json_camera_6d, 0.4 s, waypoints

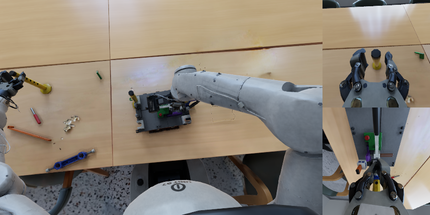R 49 -19 768, -16 24 96, -18 -96 21, 0. L -655 -146 754, -6 -80 60, 100 -6 2, 52. Camera 909, 0 -21 -98
{"right": {"position": [0.049, -0.019, 0.768], "rotation": [-0.972, 0.134, -0.194, -0.175, -0.961, 0.213], "gripper": 0.000}, "left": {"position": [-0.655, -0.146, 0.754], "rotation": [-0.020, -0.599, -0.800, 0.998, -0.059, 0.019], "gripper": 0.052}}

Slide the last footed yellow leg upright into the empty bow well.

{"right": {"position": [0.040, -0.018, 0.762], "rotation": [-0.972, 0.135, -0.194, -0.176, -0.961, 0.212], "gripper": 0.000}, "left": {"position": [-0.652, -0.148, 0.754], "rotation": [-0.019, -0.601, -0.799, 0.998, -0.056, 0.019], "gripper": 0.048}}
